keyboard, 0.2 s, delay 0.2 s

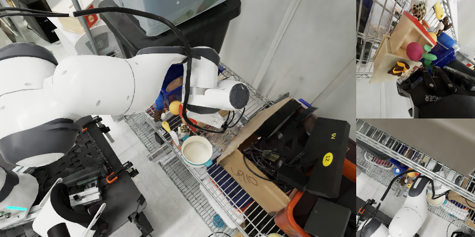R 72 706 541, -26 76 60, -91 -41 12, 21. Camera 855, 0 86 51, 100 0 0

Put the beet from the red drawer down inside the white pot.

> a6 r5 s40 k6 q4 l4 x21
